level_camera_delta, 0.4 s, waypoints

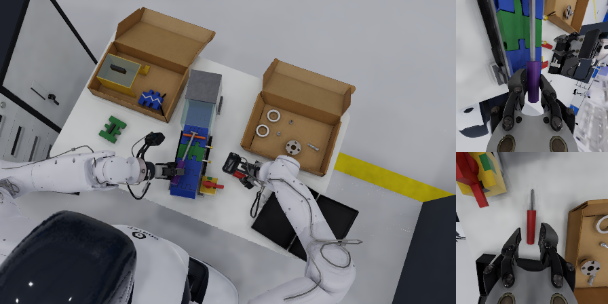R 66 1260 248, -43 88 19, 42 0 91, 36. L -151 1181 244, 71 69 14, 70 -69 -17, 24. Camera 1321, 1 97 25, 100 -1 0

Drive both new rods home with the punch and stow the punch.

R500525500500501500500 L501500499500501500484
